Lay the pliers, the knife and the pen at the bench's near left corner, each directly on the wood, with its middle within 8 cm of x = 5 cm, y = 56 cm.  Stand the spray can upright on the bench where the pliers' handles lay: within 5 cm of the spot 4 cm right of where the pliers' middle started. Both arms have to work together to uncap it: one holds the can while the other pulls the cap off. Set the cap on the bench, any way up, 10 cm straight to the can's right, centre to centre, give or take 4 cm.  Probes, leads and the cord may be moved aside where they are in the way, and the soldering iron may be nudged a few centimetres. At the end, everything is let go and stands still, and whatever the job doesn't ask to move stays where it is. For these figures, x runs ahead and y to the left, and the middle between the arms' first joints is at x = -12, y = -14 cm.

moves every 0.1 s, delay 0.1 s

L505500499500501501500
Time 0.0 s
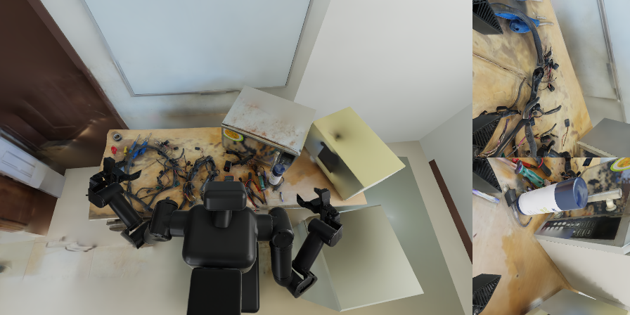C562 R604795359474559576594499533103e566774248 L360795395542559569585500447103e396780296

L510500498501503502500
L523502494501507504500e498498479
L533503491501510505500e496497472
L544505485501515510500
L554505484502518512500
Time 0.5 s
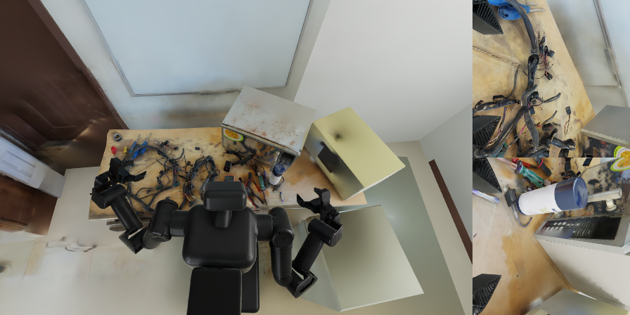C562 R604795359474559576594499533103e566774248 L373794393546561564576510436103e396780289

L564505483503521512500
L567505482503523513500e496491468
L567505481503524514500e488486469
L567507478502525516500
L567506480503525515500
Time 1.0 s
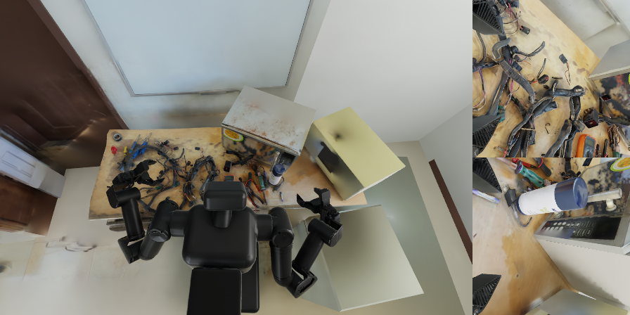C562 R604795359474559576594499533103e566774248 L405796386553570548541528414103e395777278

L567504482504525515500
L566503482504525515500e477483501
L566502482504526515500e471481511
L565504481504526516500
L566503482504526515500
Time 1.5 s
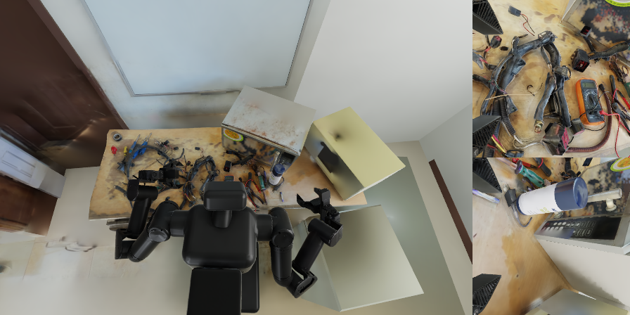C562 R604795359474559576594499533103e566774248 L438798379549582531493539408103e388772282

L568501483504526515500
L567499484505526515500
L566497485506525513500e501496574
L564496488506524512500e518502575
L557496490505521512500
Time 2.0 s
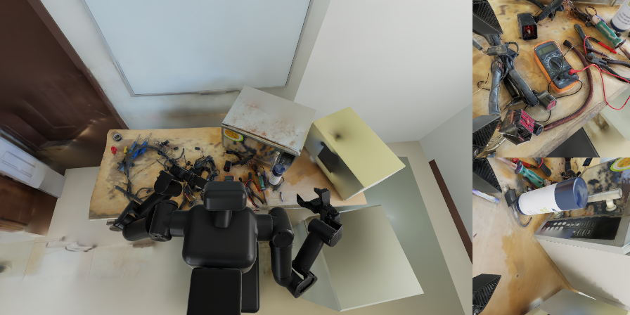C562 R604795359474559576594499533103e566774248 L470800371536592517447535423103e386770308

L555495493505518510500
L550495493504515507500e538504550
L544497493503514505500e532497544
L531497497503510505500
L526498497502508504500
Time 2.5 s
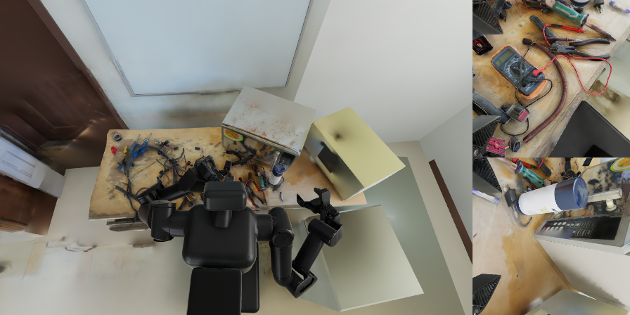C562 R604795359474559576594499533103e566774248 L491799368527596513425529441103e400772331

L518498498502506503500e512488525
L511499499501503502500e504486522
L504499502
hold
hold
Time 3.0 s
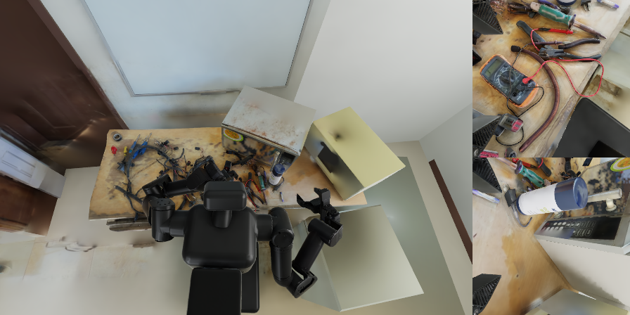C562 R604795359474559576594499533103e566774248 L497799367525596513421528445103e405769340

hold
hold
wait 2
L504502499499500501460
L509505498498500501460
L522510497496500502460e521495517
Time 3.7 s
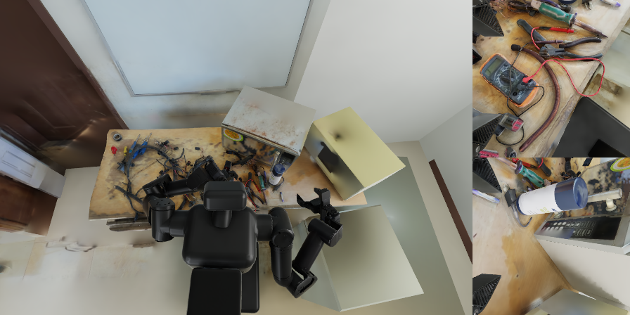C562 R604795359474559576594499533103e566774248 L498800367524596511421526444085e408769342

L530514495494499503460e531493523
L539517495493499505460
L545520494491499505469
L544519493491500505482
L539516493493500504493e542490515
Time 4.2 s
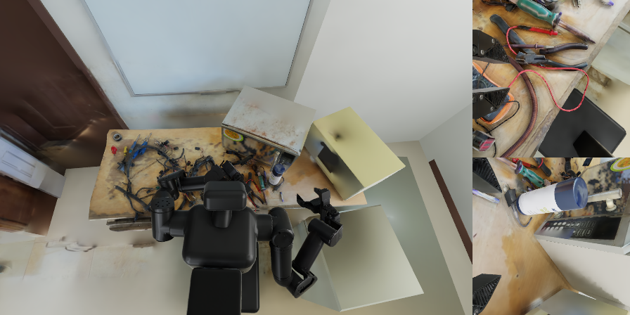C562 R604795359474559576594499533103e566774248 L513809366517599499421513440032e423769348

L531512494494499503500e532485516
L524509499497500503500
L516505500498500502500
L511503498
L506501499e504489509
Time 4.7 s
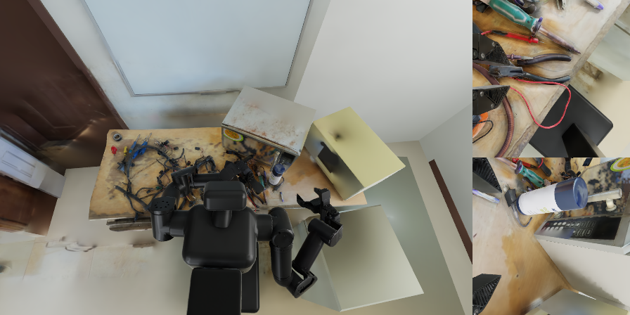C562 R604795359474559576594499533103e566774248 L526815364512599490422504438028e436765354

L503500499e501490509
L500498503
hold
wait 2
L501504499
L502509499
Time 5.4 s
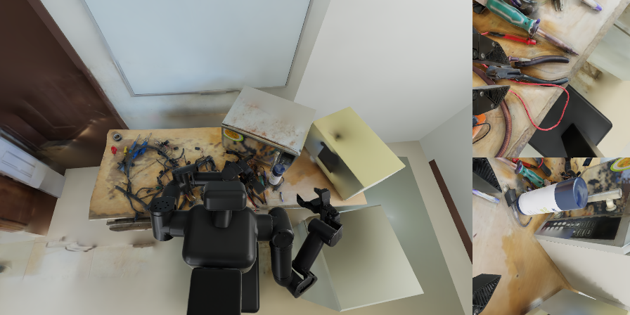C562 R604795359474559576594499533103e566774248 L527815364513599490422504438028e437763355

L503518498
L504524498e502495504
L503522497e502492506
L500515502
L501510502
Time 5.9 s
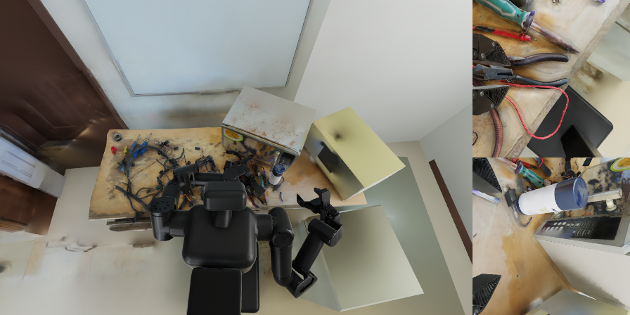C562 R604795359474559576594499533103e566774248 L528824364513599491422504438028e437762356

L501509498
L502508497
L502508497e502496503
L501505498499499500521e502494505
L500501501500499501521
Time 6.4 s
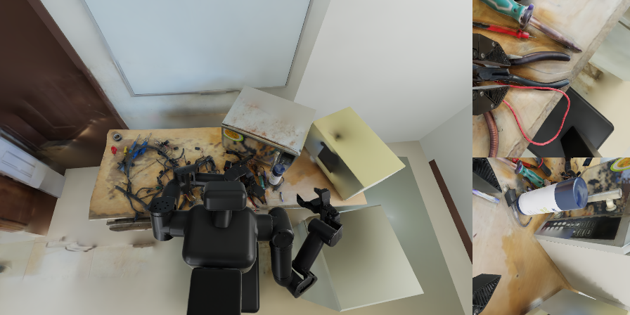C562 R604795359474559576594499533103e566774248 L528828363513599490422504438032e438762356

L501500501500500500516
L501501499500500500506
L500503499
L499505500
L500505500500500500460
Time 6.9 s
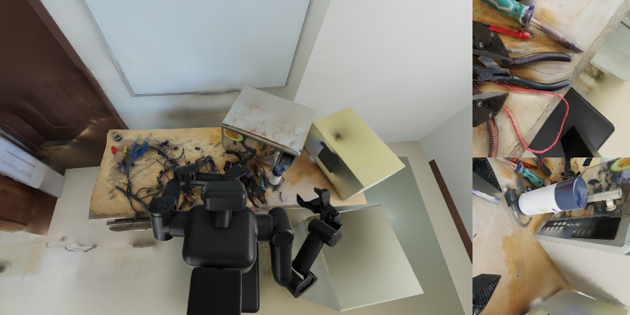C562 R604795359474559576594499533103e566774248 L529829363512599490422504437047e438761356

L500503500500500500460
L500501499500500500460
L500501499499501500479
L500501499499501500479
L499501499500500500479
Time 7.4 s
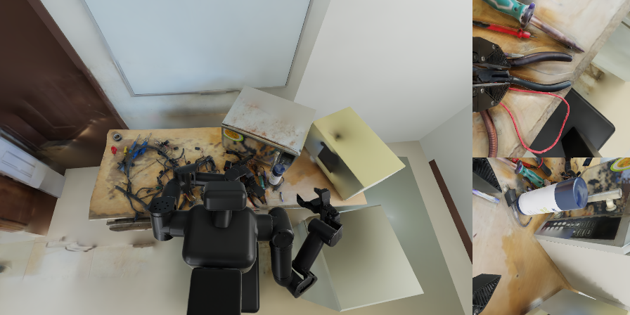C562 R604795359474559576594499533103e566774248 L529829364512599490422504438022e438761356

L502496500
L504492502
L508481504e508486509
L510471506e509482512
L504461503
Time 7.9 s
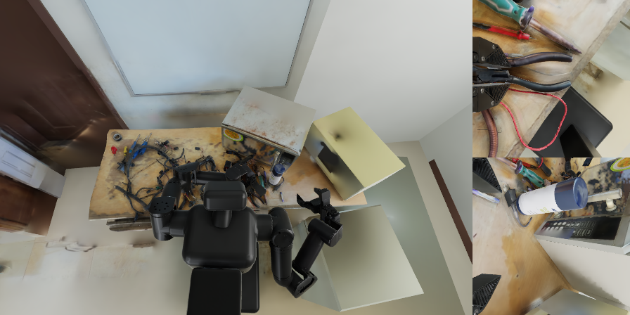C562 R604795359474559576594499533103e566774248 L529826364512599489422502437022e439759358

L496457497
L490464493
L487472493
L490483493e491482511
L494488497e494481511
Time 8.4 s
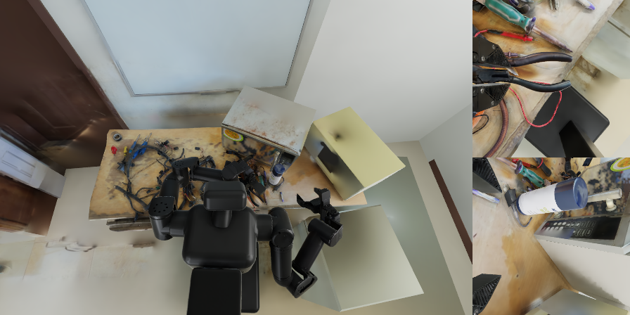C562 R604795359474559576594499533103e566774248 L526811360512599489422503437022e437753362

L496492502
L499495503
L501498501
L501498501
L501498501
L501498501
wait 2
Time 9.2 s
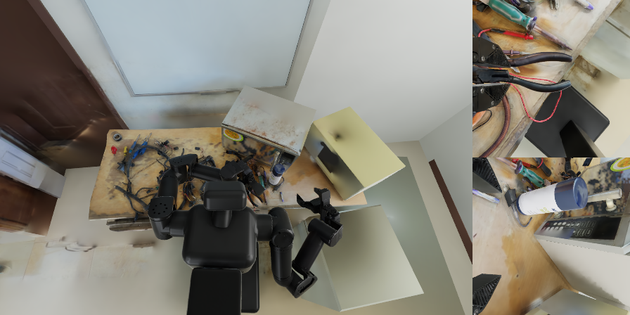C562 R604795359474559576594499533103e566774248 L525809360512599490422503437022e435749364

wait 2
L494499501
L487497503
L470494507502499499490
L456491510503499498490
L441489513504498498490e436484496
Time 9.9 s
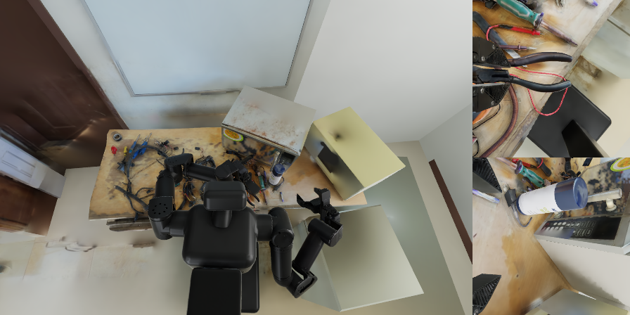C562 R604795359474559576594499533103e566774248 L515806361514599492422506438022e423747362

L433488516504497498490e426481489
L427489517504496500490
L426491517504494500490
L426493514503491500490
L425495513502490501490
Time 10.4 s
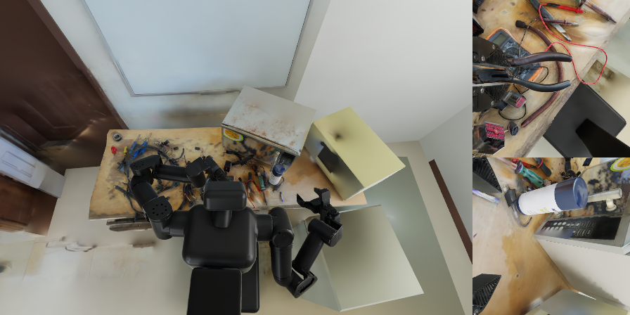C562 R604795359474559576594499533103e566774248 L485801366516599499425512434022e393739353

L425498512502489502490
L424499513502487503490
L424500510501486503490
L424500509501486503490e463472436
L423500505501486503490
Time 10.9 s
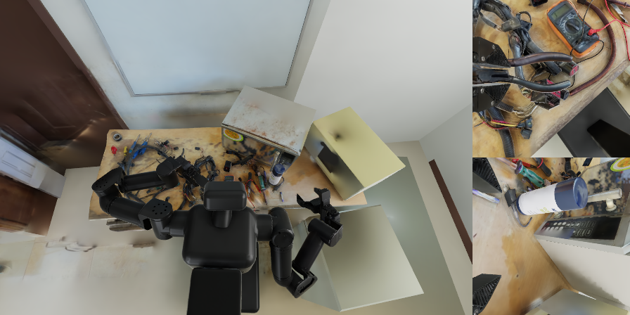C562 R604795359474559576594499533103e566774248 L446799371514599506440513421022e366726322

L421502501499485503490
L420503497498485503490
L421502496499485502490
L421502491499484501490
L421503488498484501490
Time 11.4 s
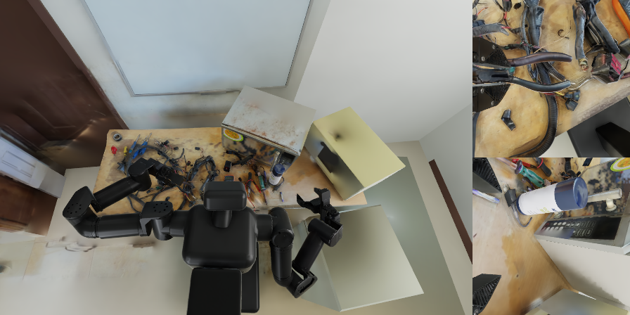C562 R604795359474559576594499533103e566774248 L414799369511599507457511411022e360711297

L421503485497484501490e507466464
L423503484497484501490e509468473
L421504481496484502490
L423506479496484501490
L425507479497484500490
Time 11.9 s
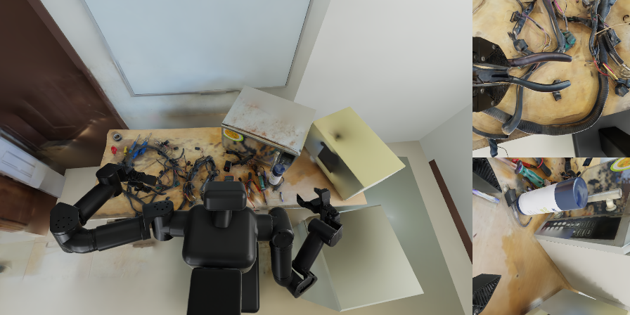C562 R604795359474559576594499533103e566774248 L378800361510599506480508402022e363699281

L426508479498484499490
L427512478498483499490
L427515476497483499490
L434519475498484498490e496506512
L439522476499484498490e495510516
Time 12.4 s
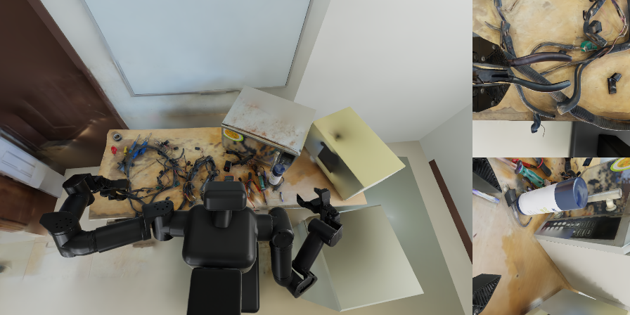C562 R604795359474559576594499533103e566774248 L341806349512599508510506401022e363699279

L447522475497487498490
L454520477497488498490
L465516484499491499490
L471513486499493500490
L481508491499495499490
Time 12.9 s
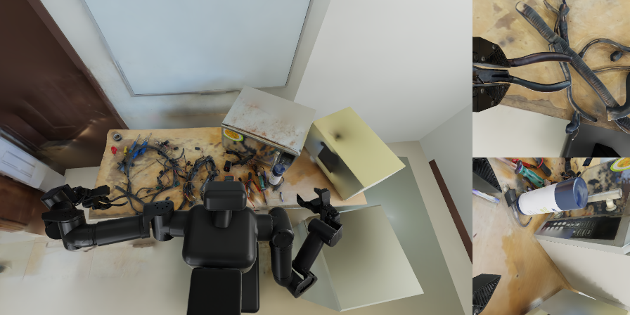C562 R604795359474559576594499533103e566774248 L321814339514599508528504404022e361705286

L487506494499497499490
L494503497
L497502498
hold
L499500498
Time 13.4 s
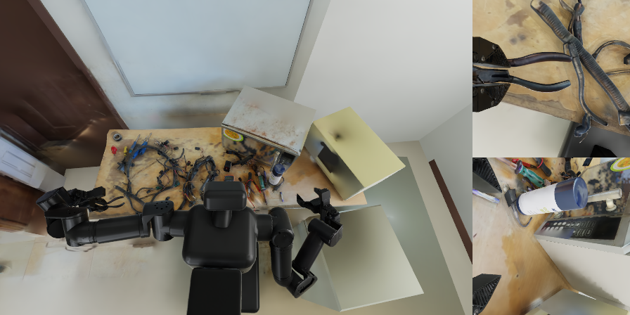C562 R604795359474559576594499533103e566774248 L318816338514599508531503405022e360709288

L499500498
L499500498
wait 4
L500507499
L500514499
L501523499500499500490
L501528500
L501524498
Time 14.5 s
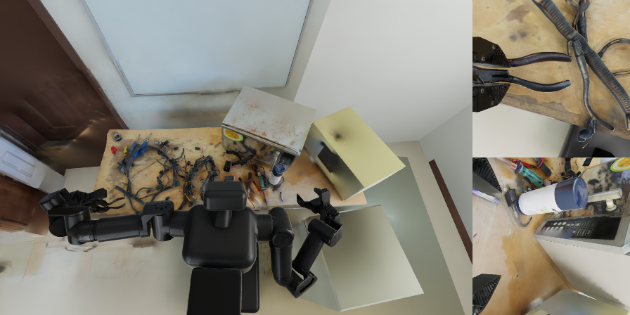C562 R604795359474559576594499533103e566774248 L318823337514599509532504405022e360712291

L501518499
L501513500
L501512500
L501507500500500500518
L500503499500500501518
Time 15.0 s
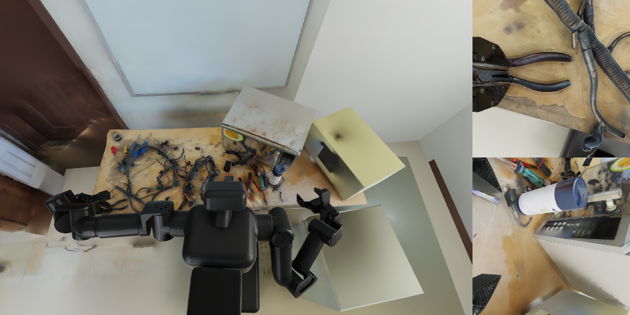C562 R604795359474559576594499533103e566774248 L318829337514599509532504405022e360716294

L501501499500500501516
L501501499499501500507
hold
hold
hold
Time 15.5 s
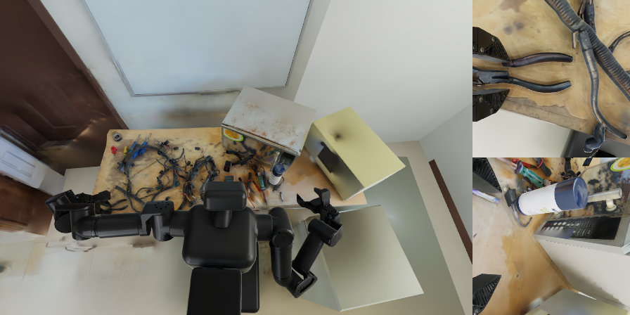C562 R604795359474559576594499533103e566774248 L318829337513599508532504405039e360716294

hold
hold
hold
L500493499
L500486499
L500470502
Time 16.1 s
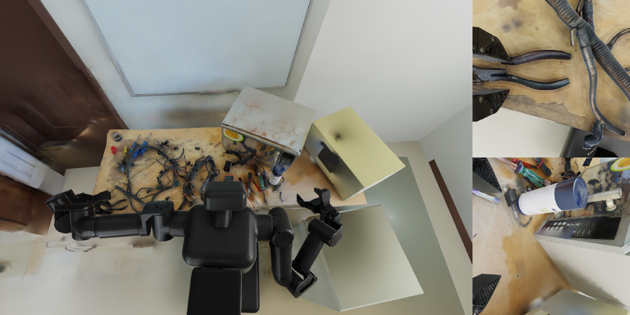C562 R604795359474559576594499533103e566774248 L319828337514599507531503405039e360714293

L502458504501501501500
L515458512502505503500
L527464518502509504500
L546470526502515505500
L553473529501518508500
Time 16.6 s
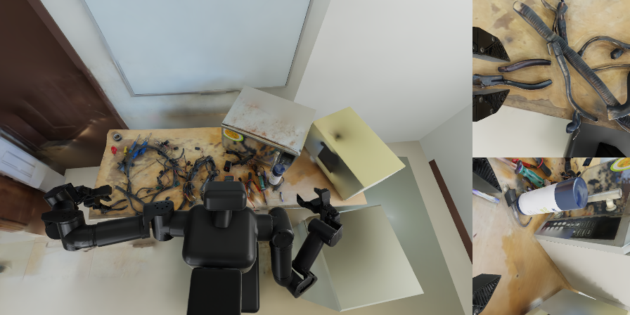C562 R604795359474559576594499533103e566774248 L328811343508599506520504402039e362702283

L563476530501520507500
L565479528502519505500e506479498
L567484525502519504496e504485503
L567489521501520503500
L569493520502519501500
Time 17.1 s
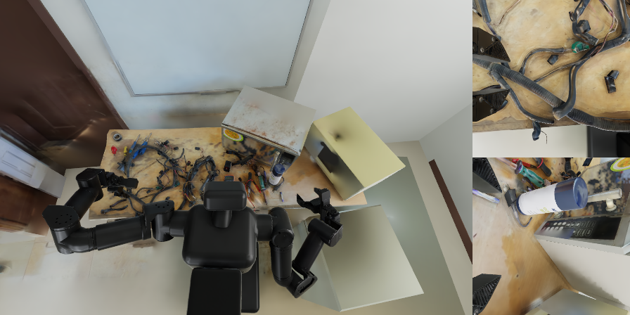C562 R604795359474559576594499533103e566774248 L356803356501600506489506401037e365694281

L570495521503519500500
L572497520503519500500
L572497520503519500500
L573497519503520500500
L573497519503520499500
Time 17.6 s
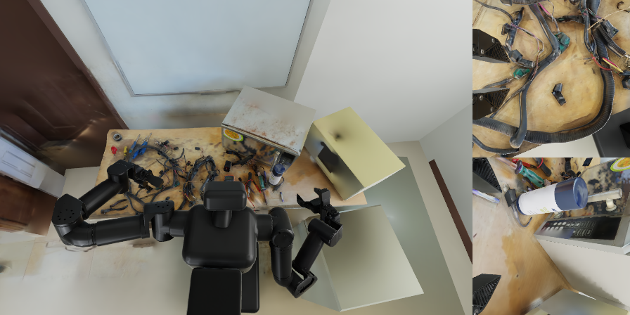C562 R604795359474559576594499533103e566774248 L393800368501599510455510411035e362701291

L574498518502519499500
L575499518503519499500
L577500517503520499500
L577501514503520499500
L578501513504519499500
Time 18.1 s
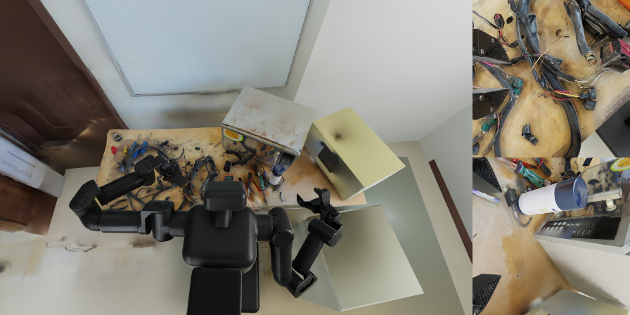C562 R604795359474559576594499533103e566774248 L426801378503599514428512431035e363722312

L578501511504519499500
L579502509504520499500e541565548
L578503508504520500500e549559546
L579506504503519499500
L577506504503520500500
